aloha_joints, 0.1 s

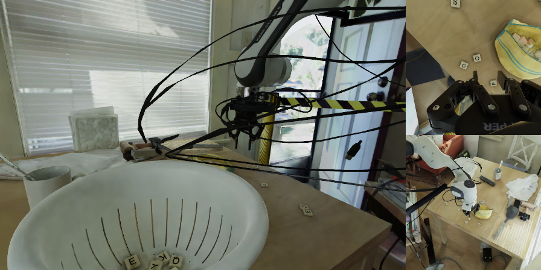R joints 2 27 -30 -121 23 145 41, 516 -274 82, 3 -1 -100, 100 9 3, 44. Camera 498 451 291, 23 -95 -23, -97 -24 2
[0.035, 0.474, -0.521, -2.113, 0.400, 2.534, 0.723, 0.50]

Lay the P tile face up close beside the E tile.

[-0.054, 0.615, -0.480, -1.931, 0.418, 2.451, 0.654, 0.50]
